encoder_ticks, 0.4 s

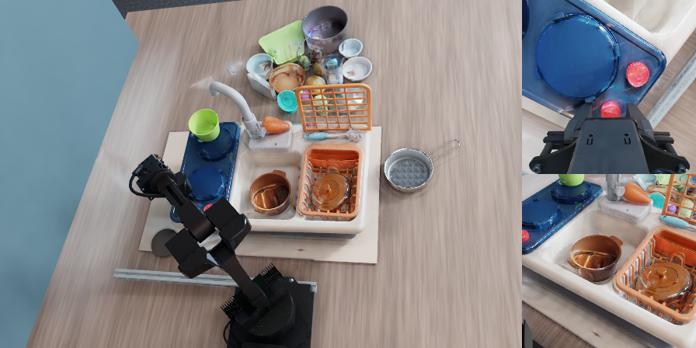R joints 45 -2 28 -2 64 107, 189 184 141, 2 1 -100, -87 -49 -2, 38. Camera -206 -242 976, 47 27 -84, 12 -96 -25
2565,2024,2367,2022,2778,3263,38

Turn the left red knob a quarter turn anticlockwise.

2569,2029,2378,2024,2764,3261,0
